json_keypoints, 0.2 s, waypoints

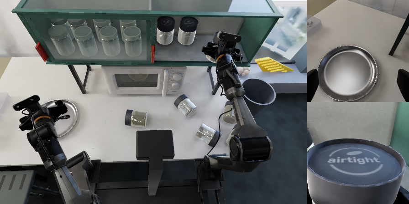R 429 -316 393, 94 -18 -29, -22 -97 -11, 84. L 165 406 290, 71 45 -55, 55 -84 2, 98. Camera -197 -5 918, 54 -3 -84, -1 -100 2
{"right": {"points": [315.7, -293.9, 427.4, 440.0, -265.1, 398.5, 417.2, -366.0, 387.6]}, "left": {"points": [80.1, 352.1, 355.2, 197.2, 356.6, 290.5, 132.6, 455.7, 288.7]}}

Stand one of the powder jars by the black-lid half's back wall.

{"right": {"points": [366.1, -300.6, 413.7, 486.2, -315.5, 386.0, 462.1, -374.3, 386.3]}, "left": {"points": [80.0, 352.1, 355.1, 197.4, 356.2, 290.6, 132.3, 456.1, 288.7]}}
